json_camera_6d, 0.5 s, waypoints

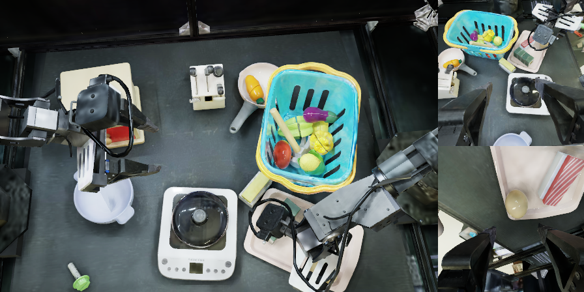R 193 219 768, 20 49 85, 53 -78 33, 55. L -102 3 649, 82 16 55, 9 92 -39, 58. Camera 890, -1 -40 -92
{"right": {"position": [0.193, 0.219, 0.768], "rotation": [-0.822, -0.382, 0.422, 0.531, -0.782, 0.327], "gripper": 0.055}, "left": {"position": [-0.102, 0.003, 0.649], "rotation": [0.566, -0.370, -0.737, 0.086, 0.915, -0.394], "gripper": 0.058}}

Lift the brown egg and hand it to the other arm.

{"right": {"position": [0.210, 0.249, 0.826], "rotation": [-0.896, -0.258, 0.360, 0.390, -0.847, 0.362], "gripper": 0.057}, "left": {"position": [-0.102, 0.003, 0.649], "rotation": [0.566, -0.371, -0.737, 0.086, 0.915, -0.394], "gripper": 0.059}}
